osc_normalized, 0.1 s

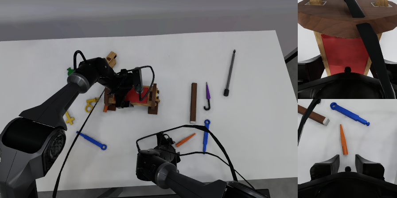R 222 -72 47, 23 -44 -87, -94 -34 -7, 33. L 427 80 69, -4 -37 -93, 99 -10 0, 80. Camera 177 18 774, 31 -1 -95, -3 -100 0

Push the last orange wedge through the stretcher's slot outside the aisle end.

[0.000, -0.002, -0.006, -0.031, 0.008, 0.048, 0.33, 0.000, 0.000, 0.000, 0.000, 0.000, 0.000, -0.39]
